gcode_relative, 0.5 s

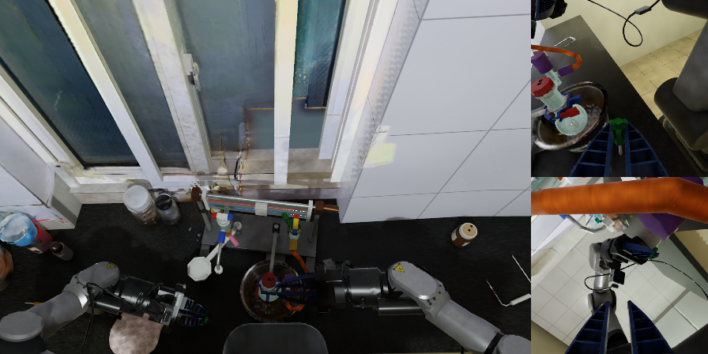R 269 -49 265, 4 98 -20, -68 -12 -72, 18. L 225 147 162, -25 -92 -32, -91 33 -24, 10. Camera 45 -24 1316, 45 1 -89, -1 -100 -2

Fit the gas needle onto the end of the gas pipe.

T1 G91 G1 X0.0 Y0.0 Z0.0 A0.0 B0.0 C0.0 S18.4
T2 G91 G1 X100.9 Y-21.7 Z-4.4 A0.1 B9.2 C9.1 S0.0
